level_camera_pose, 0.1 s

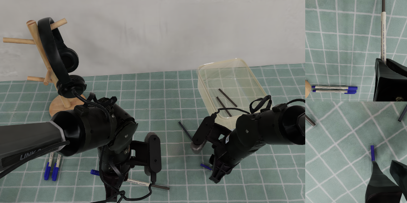R 139 610 257, -17 98 11, 55 0 84, 24. L -100 551 202, -12 99 -2, 1 -2 -100, 8. Camera 641, -3 80 60, 100 4 0
R535652314483598511555500584024 L475638300488599498501498400008

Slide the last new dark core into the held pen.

R531650320490599509569501572024 L468635301490599499501499400000
